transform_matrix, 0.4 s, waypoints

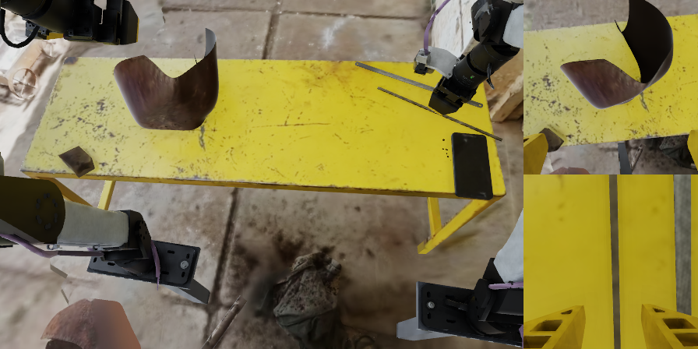R 429 -244 46, 9 23 -97, 92 -40 -1, 37. L 276 353 328, 50 0 -87, 1 -100 1, 94. Camera -116 -4 718, 42 15 -89, 17 -98 -8
right matrix: 0.388 0.917 0.093 0.429 0.888 -0.399 0.228 -0.244 0.246 -0.006 -0.969 0.046; gripper: 0.037
left matrix: 0.868 0.010 0.497 0.276 0.012 -1.000 -0.001 0.353 0.497 0.007 -0.868 0.328; gripper: 0.094

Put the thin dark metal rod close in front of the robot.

right matrix: 0.378 0.922 0.083 0.429 0.892 -0.387 0.235 -0.246 0.249 -0.015 -0.968 0.022; gripper: 0.038
